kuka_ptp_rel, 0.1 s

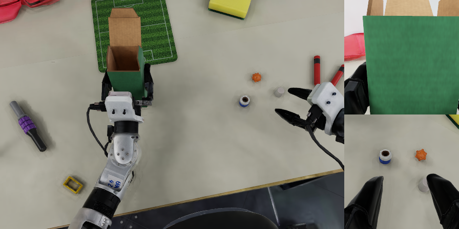R joints -10 -72 9 15 51 -3 47, 306 -263 60, 68 56 -47, 67 -73 11, 49. L joints -41 20 -36 26 -29 -24 22, 423 56 110, 96 -20 21, -21 -98 3, 64. Camera 103 28 672, 34 -7 -94, -20 -98 0

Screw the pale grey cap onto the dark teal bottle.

R: PTP_REL {A1 -2.36, A2 0.08, A3 0.90, A4 2.21, A5 0.03, A6 1.68, A7 1.54}
R: GRIP(50.1)
L: PTP_REL {A1 -0.10, A2 -0.61, A3 0.00, A4 1.40, A5 0.10, A6 -1.00, A7 -0.23}
L: GRIP(23.4)
